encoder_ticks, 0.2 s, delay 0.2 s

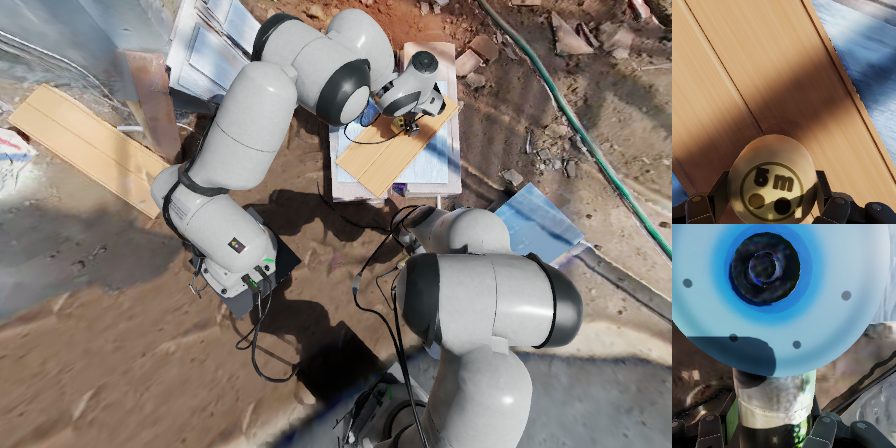R joints 46 45 -9 -129 41 173 6, 435 -69 119, 6 -1 -100, -14 -99 1, 57. L joints 5 51 -5 -101 17 157 11, 663 298 159, 11 4 -99, -41 -91 -8, 71. Camera 63 17 1199, 17 17 -97, 72 -69 0
2566,2554,1942,584,2518,4016,2115,57,2106,2630,1992,896,2239,3836,2176,71

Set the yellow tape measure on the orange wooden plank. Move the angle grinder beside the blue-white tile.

2608,2566,1998,586,2553,4037,2186,17,2126,2702,1975,978,2234,3819,2209,30
